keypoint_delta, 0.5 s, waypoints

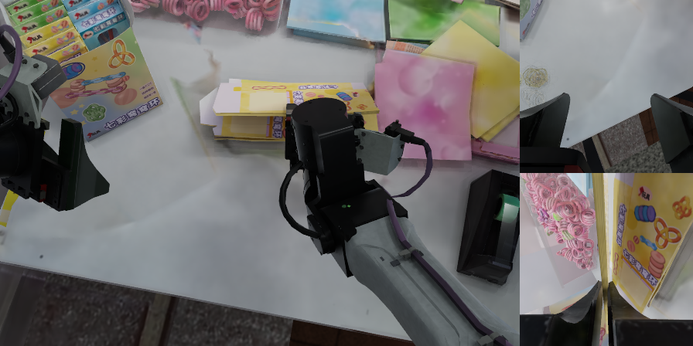R 52 587 341, 5 51 86, 2 86 -51, 6. L -236 555 235, 52 74 44, 83 -29 -48, 87. Camera 697, 0 92 39, 100 0 0

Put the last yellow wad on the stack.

R497511506496502499495492506 L500500500500500500500500500
